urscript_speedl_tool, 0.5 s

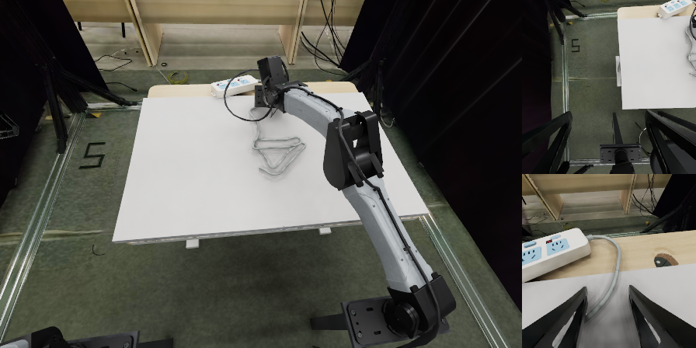R 63 529 675, -3 62 78, 100 0 4, 57. L -373 248 219, -6 88 47, 100 2 10, 98. Camera 551, 6 83 55, 100 -7 0

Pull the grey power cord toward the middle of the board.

speedl(in_tool([0.001, 0.000, 0.000, 0.00, 0.00, 0.00]), a=5) # right
rq_move(110) # right
speedl(in_tool([0.000, 0.000, 0.000, 0.00, 0.00, 0.00]), a=5) # left
rq_move(0) # left
